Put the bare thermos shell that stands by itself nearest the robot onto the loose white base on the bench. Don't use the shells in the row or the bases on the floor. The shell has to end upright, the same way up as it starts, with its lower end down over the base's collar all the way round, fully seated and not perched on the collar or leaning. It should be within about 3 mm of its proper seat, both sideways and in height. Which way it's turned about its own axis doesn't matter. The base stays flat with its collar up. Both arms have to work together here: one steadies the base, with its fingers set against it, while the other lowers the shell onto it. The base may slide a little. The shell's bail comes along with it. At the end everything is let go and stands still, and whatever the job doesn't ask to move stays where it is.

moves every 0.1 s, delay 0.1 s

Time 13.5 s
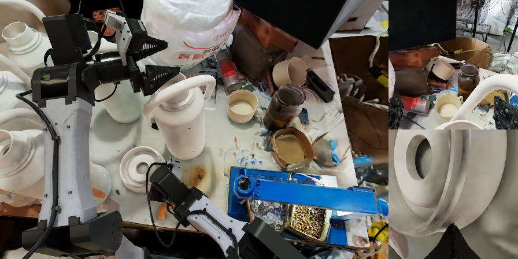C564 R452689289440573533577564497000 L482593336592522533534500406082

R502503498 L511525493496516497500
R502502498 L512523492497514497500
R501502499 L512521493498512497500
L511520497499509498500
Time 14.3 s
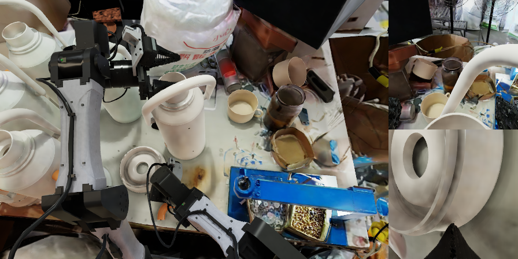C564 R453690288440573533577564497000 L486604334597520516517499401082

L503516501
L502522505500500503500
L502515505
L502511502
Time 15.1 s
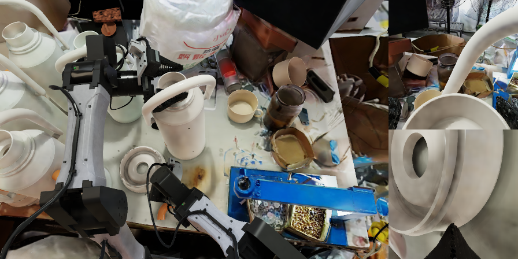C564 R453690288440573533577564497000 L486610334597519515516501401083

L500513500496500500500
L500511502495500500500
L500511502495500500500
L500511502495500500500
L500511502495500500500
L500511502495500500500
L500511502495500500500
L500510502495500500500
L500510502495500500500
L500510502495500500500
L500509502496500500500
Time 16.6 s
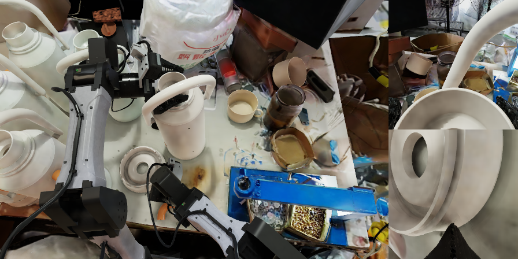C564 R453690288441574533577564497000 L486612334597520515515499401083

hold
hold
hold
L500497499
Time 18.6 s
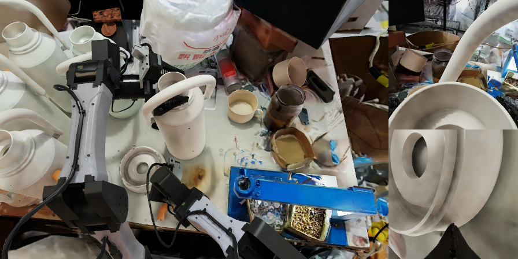C564 R453690288441574533577564497000 L486613333597521513514494401083

L495485498505499500500
L495485498505499500500
L495485499505499500500
L495485499505499500500
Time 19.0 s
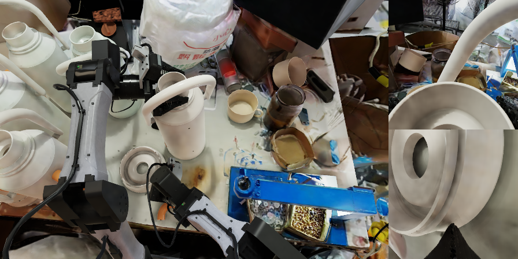C564 R453690288440573533577564497000 L486612332597521512514494401083

L495485500505499500500
L496486500506499500500
L497488500506499500500
L500490500506500500500
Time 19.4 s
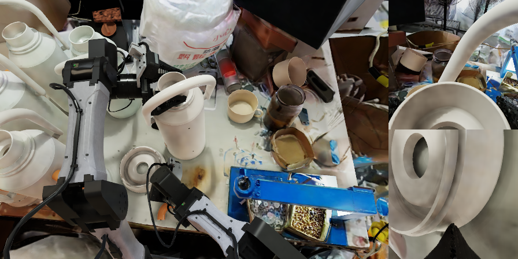C564 R453690288440573533577564497000 L485611332597521513515493401083

L501490499506500500500
L501491499505500500500
L501491499505500500500
L501492498503500500500
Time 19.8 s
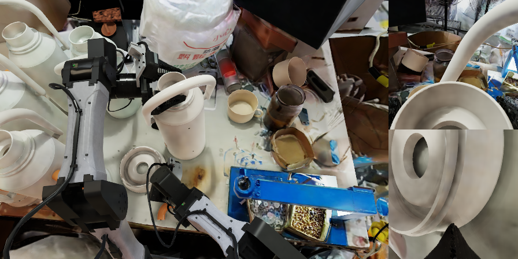C564 R453690288440573533577564497000 L485611333597521514515495401083

L501492497
L501492496
L501493496
L501493496
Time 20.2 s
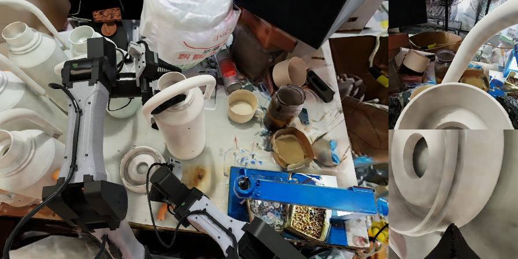C564 R453690288440573533577564497000 L485610333597521514515496401083

L501495497
L501498499
hold
hold
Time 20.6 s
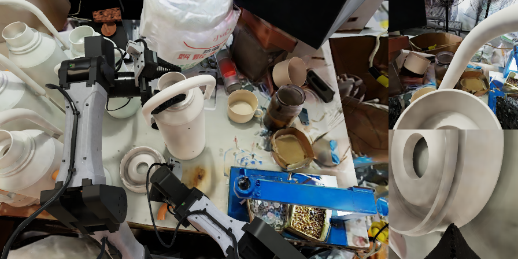C564 R453690288440573533577564497000 L485609332597520515516497401083

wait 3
L502502501500498500500
L503502502500495500500
L503505501500495500500
L501505504501495501500
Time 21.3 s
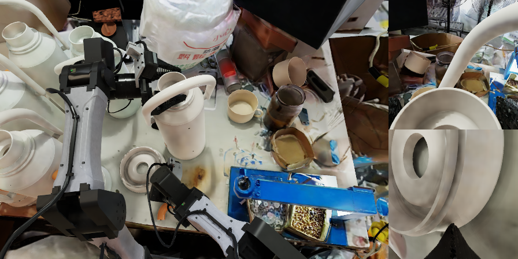C564 R453690288440573533577564497000 L485609331597519517519496402083

L501508507501496501500
L501516507499497501500
L501516506499498502500
L501514505
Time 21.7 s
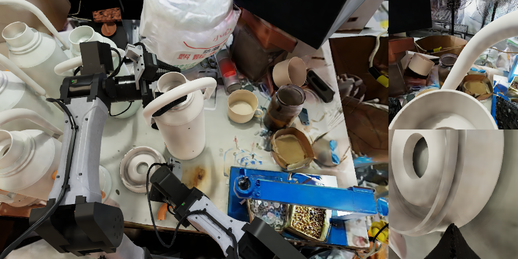C564 R453690288440573533577564497000 L485610332596518520521497402083

L501510503
L501511502
L501511502498499502500
L501511502498499502500
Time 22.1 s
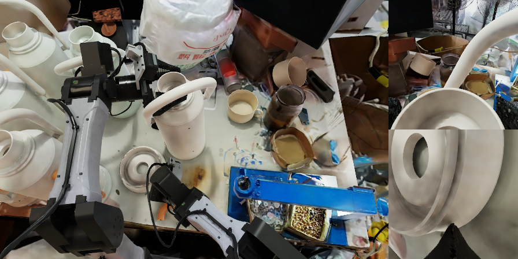C564 R453690288440573533577564497000 L485609333596518520521498402083

L501511502498499502500
L501511502498499502500
L501510501
L501507501
L501503500
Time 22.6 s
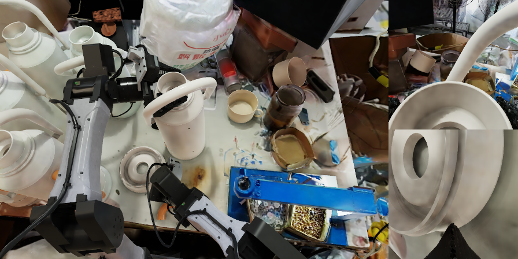C564 R453690288440573533577564497000 L485612333596520521522497402083

hold
hold
hold
hold
L500499499500500500460
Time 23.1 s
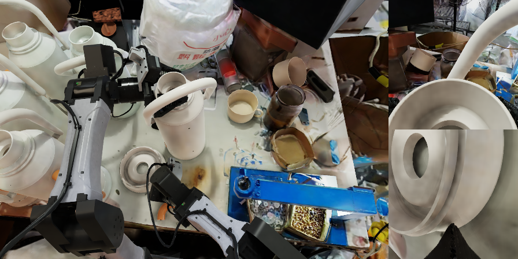C564 R453690288440573533577564497000 L485613333596520521522497402083

L500499499500500500460
L500500500500500500460
L500499500500500500460
L500500500500500500460
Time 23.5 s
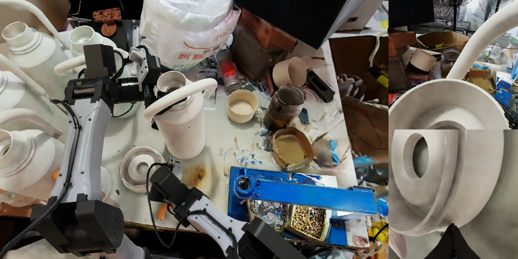C564 R453690288440573533577564497000 L485613333596520521522497402070

L500495500
L500491501501499500490
L500486502501498500490
L500482503502497500490
L500482502502497500490
L499483501503498500490
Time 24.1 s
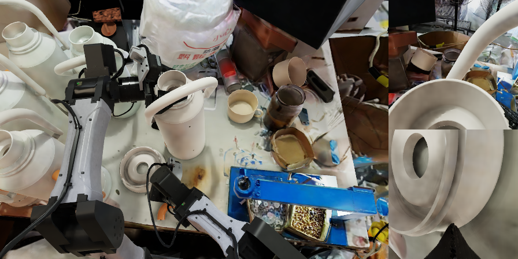C564 R453690288440573533577564497000 L485612334595521523524496403070

L500483499504499499490
L500483498504500499490
L500483498504500499490
L500483498505501499490
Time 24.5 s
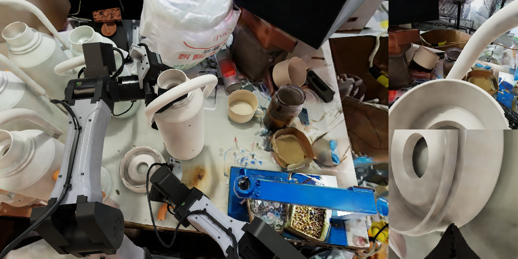C564 R453690288441573533577564497000 L485612335595522524525495403070

L500484498505501499490
L500484497505501498490
L500485497505501498490
L500487498505501499490
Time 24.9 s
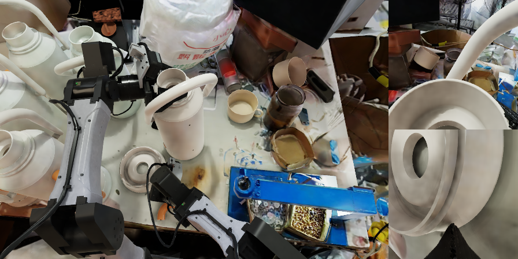C564 R453690288441573533577564497000 L485611334594522524526495404070

L500490499504501499490
L500495500503502499490
hold
hold
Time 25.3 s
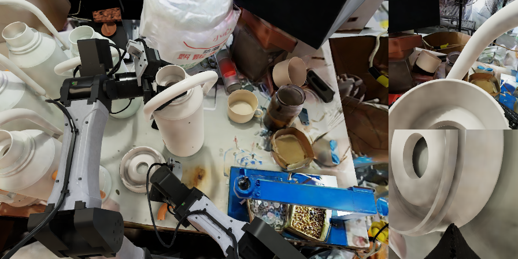C564 R453690288441573533577564497000 L485608334595521525526499403070

L501502500
L501503500
L501504501
L500504501
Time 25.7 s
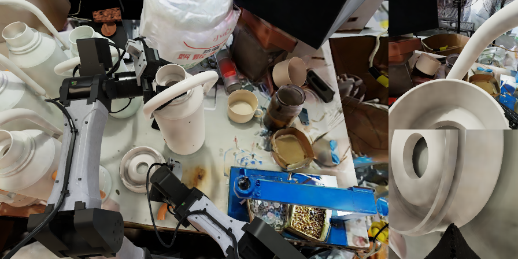C564 R453690288441573533577564497000 L486607334595520524524501403070

L500505501
L499505502
L500505502
L500504502
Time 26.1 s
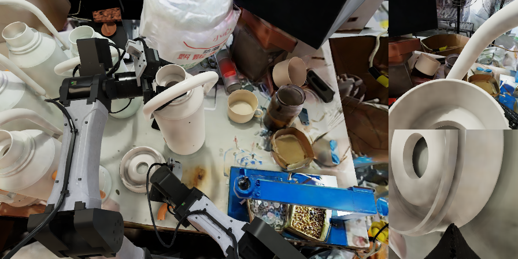C564 R453690288441573533577564497000 L486607333595520524524500403070

L500504502
L499504502
L497496506498496500490
L494489510497493500490
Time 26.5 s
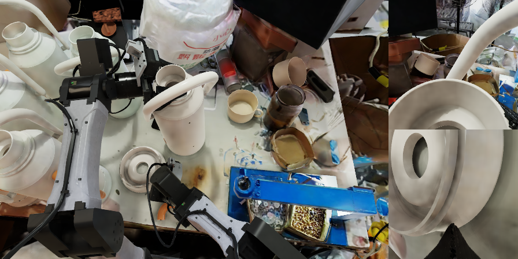C564 R453690288441573533577564497000 L486607333595520524524499403070

L487478513498487500490
R500500501 L481468515500483500490
L470462514502477501490
L464454510505474502490
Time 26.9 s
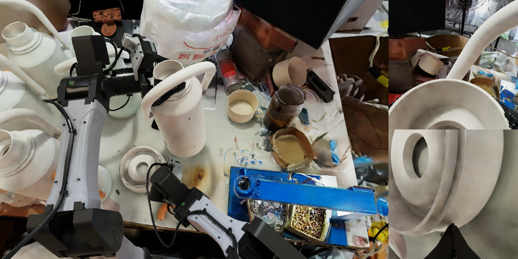C564 R453690288441573533577564497000 L482605338593520531533492406070

L471457504507478503490
R499500501 L470458500508478503490
L467463500507476503490
L459466500506472503490
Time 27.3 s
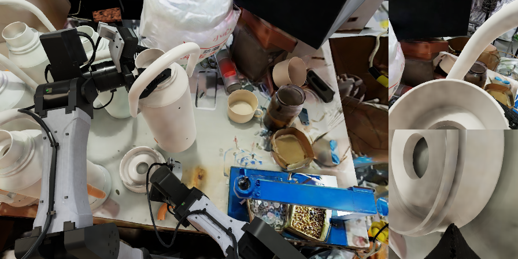C564 R453690288440573533577564497000 L474595338586520547549493413070

L453467498506470503490
R499500500 L453471494505469502490
L454476492504469502490
L454480490504468502490
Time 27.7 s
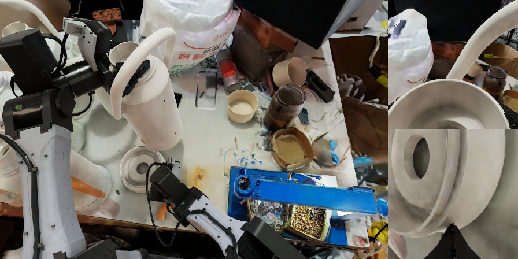C564 R452690289441573533577564497000 L461588336572521566568495427070

L453481488504468502490
L453482484504467503490
L454482480504467503490
R499500501 L458485473504468503490
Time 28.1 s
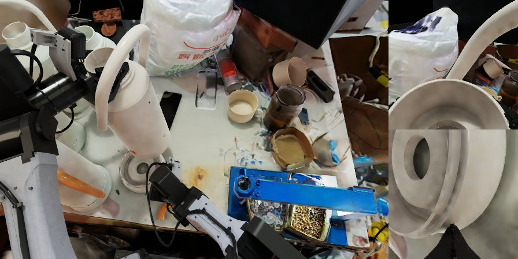C564 R452690289441574533577564497000 L450585330554522581584495445070

L461489469503470502490
L468493473503475502490
L474494476503479502490
L479496480504482502490
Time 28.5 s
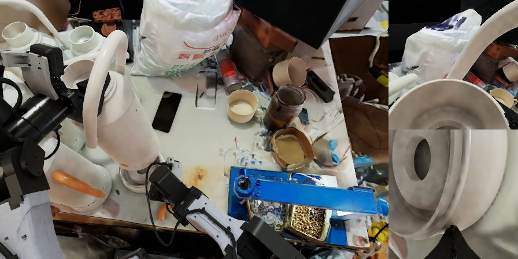C564 R452690289441573533577564497000 L444583320539522589592496461070

L481498485503484502490
L484500487504486502490
L486500489505488503490
L487501490505488503490
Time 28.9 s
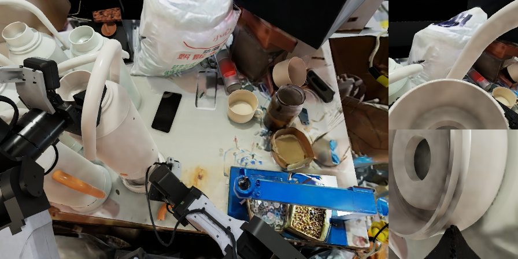C564 R452690289441573533577564497000 L443585315535523591594494466070

L488498492506489504490
L487494496507489504490
L487494497507490504490
L488495497506491503490
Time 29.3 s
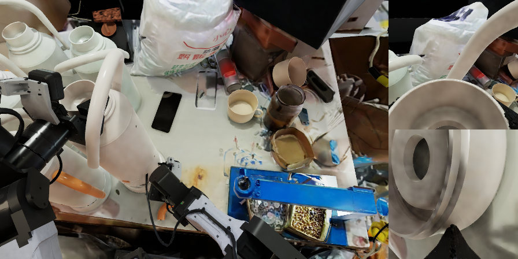C564 R452690289441574532577564496000 L443587313533524591594494467070

L489497496506491503490
L490496496506491503490
L490494497506491503490
L489491499507491503490
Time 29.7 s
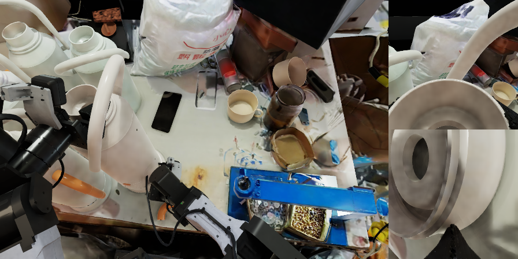C564 R452690289441574532577563496000 L443589311532525591595494468070

L489491501506492503490
L489492501506492503490
L489491501506492503490
L489490501506492503490
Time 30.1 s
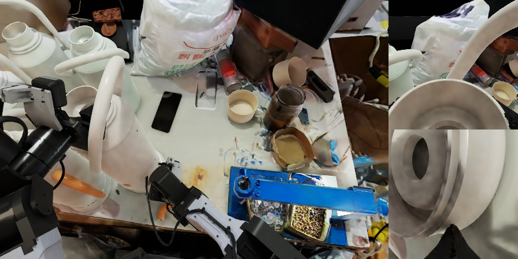C564 R452690289441574532577563496000 L443590311531525592595494469070

L490489502507493503490
L492489503506495504490
L493491504505497503490
L496493503503499503490
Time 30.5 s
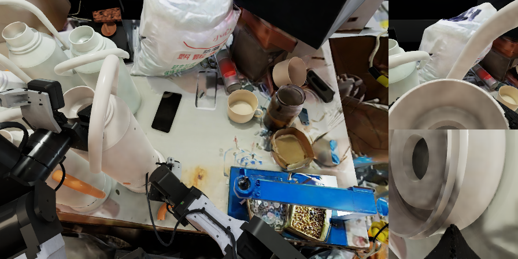C564 R452690289441574532577563496000 L441588311526522594597497474070

L498496502
L499498502
hold
hold
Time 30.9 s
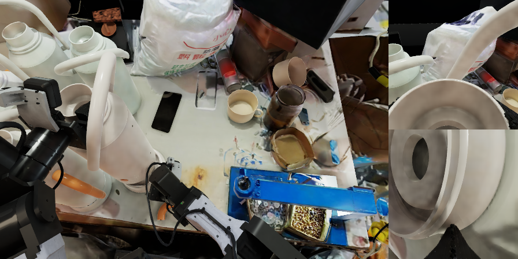C564 R452690289441574532577563496000 L441587311525520595597498475070

hold
L500501502502500501490
L501504502503501502490
L502511502503501502490
L503519501
L505516498
R499499501 L506511496
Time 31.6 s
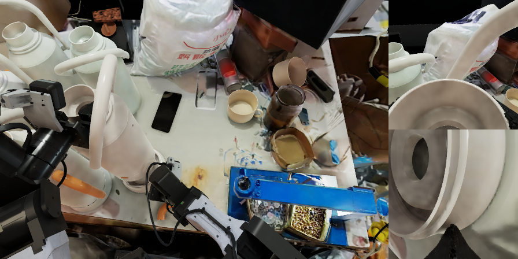C564 R452690289441574532577563496000 L440592313525520595597498475070

L506507495502501501490
L506507495
L506507496
L505508496
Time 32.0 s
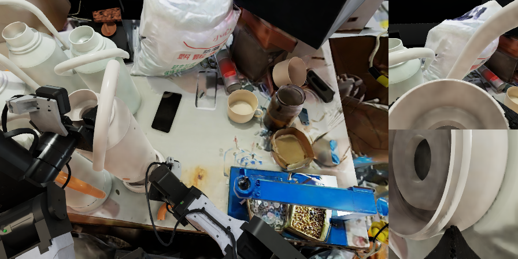C564 R452690289441574532577564497000 L440594313525519595597499475070

L506509496500502500490
L506509495
L507508495
R500501501 L507508495499502500490
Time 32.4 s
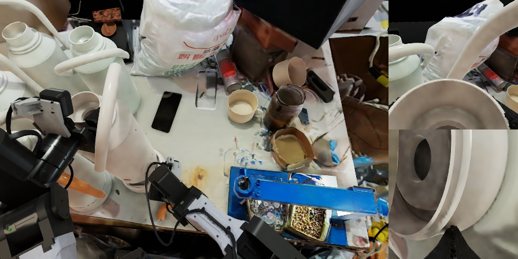C564 R452690289441574532577564497000 L440596313525520595597498475070

L508505495
L507504495
L507504495
L506504495
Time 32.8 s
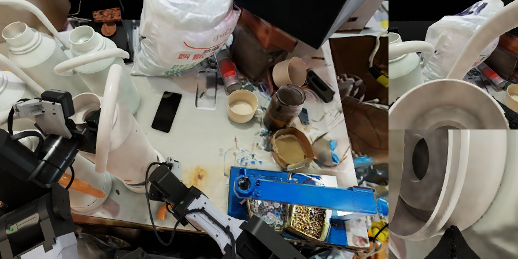C564 R452690289441574532577563497000 L440597313525520595597498475070

L507504495
L507504495
L506504496
L504503497
L502504499
L502504500
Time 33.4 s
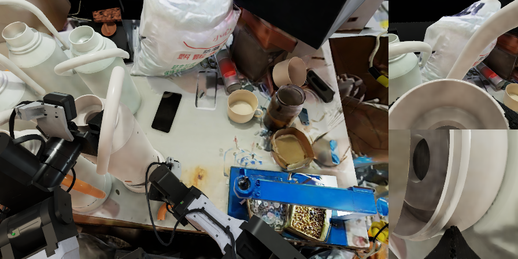C564 R452690289441574532577563497000 L441597312525519595597499474070

L502503500
L501502499
hold
hold
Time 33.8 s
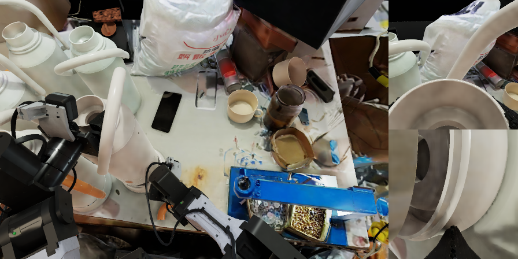C564 R452690289441574532577563497000 L442597312526520595597499474070

hold
hold
hold
hold
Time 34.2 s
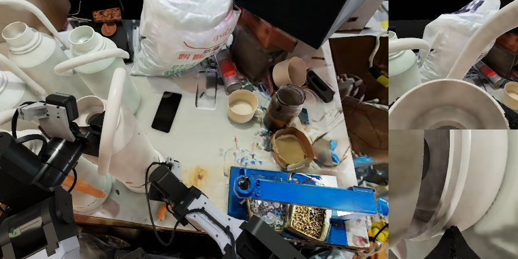C564 R452690289441574532577564497000 L442598312526521594596498474070

hold
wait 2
L502499499502500500490
R499500500 L503500498503500501490
L504501497503501501490
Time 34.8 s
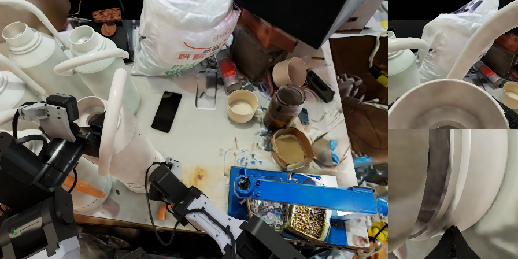C564 R452690289441574532577564497000 L442599311527521594596498473070

L504498497504501502490
L504496498505501502490
L504496498505501502490
L504496499505501502490
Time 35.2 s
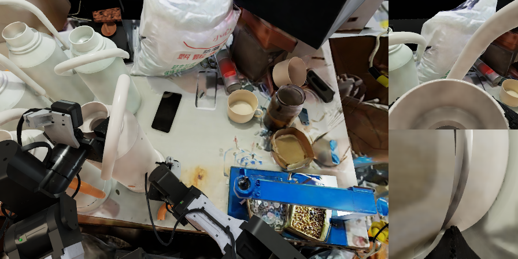C564 R452690289441573533577564497000 L443600309527520594596499473070

L504497500504501502490
L503496501504501501490
L502495502503501501490
L501495503
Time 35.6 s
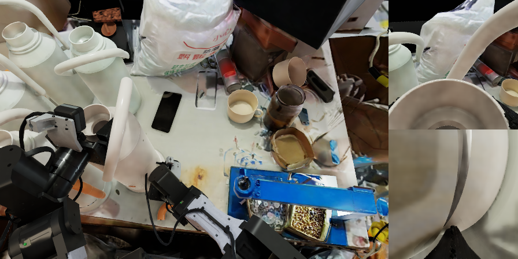C564 R452690289441574533577564497000 L444600308527519594596500472070

L501495503
L501495503
L500495503
L499496502
L499498502
